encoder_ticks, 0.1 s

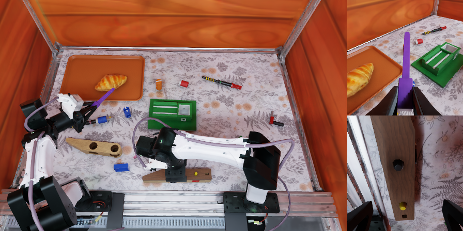R joints 74 103 79 -76 5 -16, 104 -38 102, 4 -20 -98, 100 -3 4, 75. L joints 25 61 33 -12 66 39, 291 272 206, 67 -70 -27, -73 -69 -2, 14. Camera -146 5 957, 48 -2 -88, 0 -100 3
2887,3221,2948,1181,2110,1870,75,2334,2744,2425,1909,2799,2496,14

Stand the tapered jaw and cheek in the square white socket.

2889,3233,2918,1178,2101,1857,76,2333,2739,2421,1913,2824,2494,0
